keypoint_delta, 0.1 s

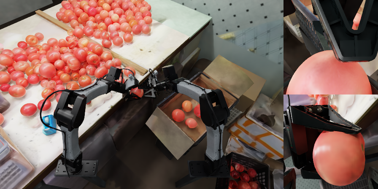R 22 767 550, -94 32 -10, 32 95 4, 85. L -5 795 556, 86 51 6, 9 -2 -100, 70. Camera 923, 2 82 57, 100 -2 0

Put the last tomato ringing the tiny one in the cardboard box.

R486512498501504508499495502 L500500500500500504500500495
